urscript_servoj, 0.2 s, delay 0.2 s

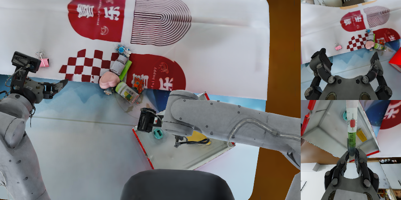R joints 1 -68 -11 -101 -11 0 85, 333 -55 162, -1 -9 -100, 99 -12 1, 18. L joints 83 -84 -118 -116 62 -35 -71, 452 362 225, 77 -19 -61, -25 -97 -2, 121. Camera 189 32 1287, 19 2 -98, 8 -100 0
servoj([0.0258, -1.1856, -0.2003, -1.7692, -0.1940, -0.0046, 1.4847]) # right
rq_move(218) # right
servoj([1.4482, -1.4616, -2.0570, -2.0289, 1.0751, -0.6061, -1.2343]) # left
rq_move(0) # left

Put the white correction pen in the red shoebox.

servoj([0.0069, -1.1340, -0.4441, -1.8944, -0.4311, -0.2468, 1.3439]) # right
rq_move(255) # right
